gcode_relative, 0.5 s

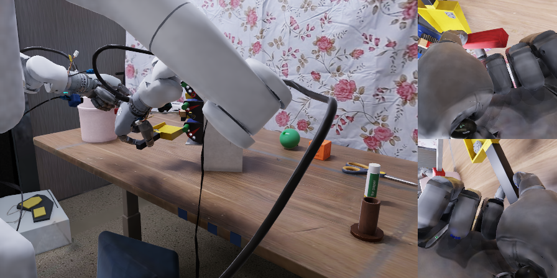R 358 93 95, 74 18 -65, 19 -98 -6, 16, tips -54 -155 227, -53 -178 227, -25 -142 131, -7 -151 124, 12 -154 121. L 400 192 166, 40 -48 -79, 78 63 1, 14, tips -51 153 224, -51 176 225, -20 145 129, -1 149 123, 18 154 119. Camera -250 -674 394, 72 63 -28, 66 -75 0

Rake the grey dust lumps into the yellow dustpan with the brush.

T1 G91 G1 X10.4 Y-15.3 Z-0.5 A-0.1 B0.2 C0.0 S0.0
T2 G91 G1 X33.5 Y-45.0 Z12.5 A0.0 B0.0 C-0.1 S0.0
